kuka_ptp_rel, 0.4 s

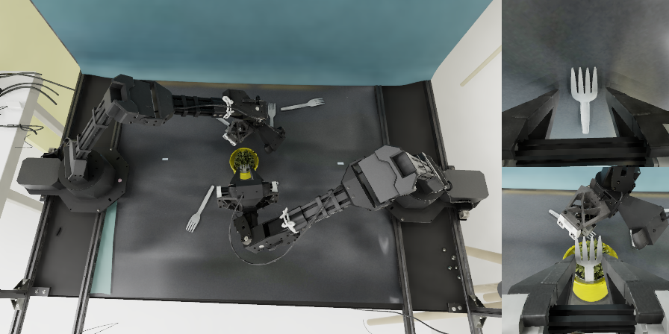R joints 24 39 -9 -68 95 125, -1 15 141, 95 13 -29, 13 -99 -2, 24. L joints 17 41 -12 20 77 43, 194 51 15, 24 33 -91, -83 55 -1, 45. Camera -307 -13 951, 36 1 -93, 3 -100 0

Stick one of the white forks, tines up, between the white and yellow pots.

R: PTP_REL {A1 -0.01, A2 0.00, A3 0.10, A4 -0.01, A5 -0.02, A6 0.04}
R: GRIP(0.2)
L: GRIP(44.6)
